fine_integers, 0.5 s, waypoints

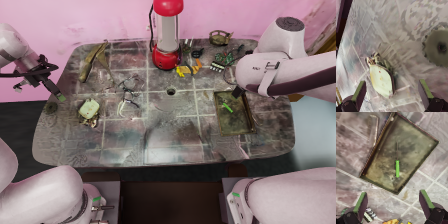R 394 -322 152, 0 0 -100, -60 80 0, 91. L 430 464 63, -51 -43 -74, 48 58 -66, 90. Camera -4 -10 849, 42 -1 -91, -3 -100 -1
39441,-32225,15191,-9961,29748,41,9053,43041,46443,6268,-9517,-24690,8900,9028

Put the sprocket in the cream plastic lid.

39446,-32235,15193,-9959,29748,36,9077,42164,51810,7225,-16904,-24551,3077,9080
